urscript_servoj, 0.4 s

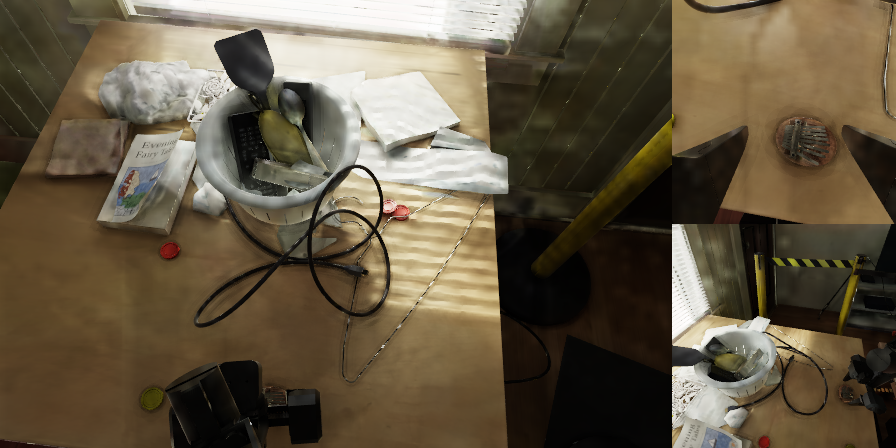R joints 34 79 28 -10 13 20, 259 127 52, 52 8 -85, 18 -98 2, 85. Camera 152 2 765, 49 6 -87, 12 -99 0
servoj([0.5879, 1.3803, 0.4927, -0.1733, 0.2231, 0.3444])
rq_move(2)

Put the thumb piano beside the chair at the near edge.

servoj([0.5540, 1.3240, 0.4402, -0.1729, 0.2584, 0.3975])
rq_move(1)
